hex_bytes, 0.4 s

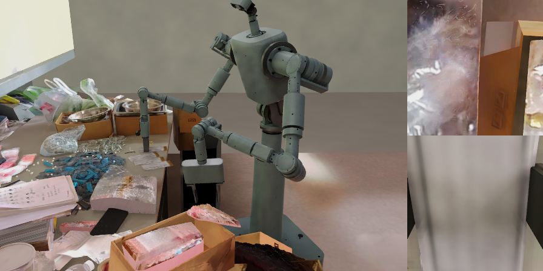R -320 806 2009, 1 100 -1, -12 1 99, 57. L 15 771 1375, 12 98 15, 99 -10 -11, 83. Base. Head -6 55. Camera 821, 0 34 94, 100 0 0

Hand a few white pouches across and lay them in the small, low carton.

74D55C6927F180BBEA7C8BF449A6BC92096361910E8028007F7800800
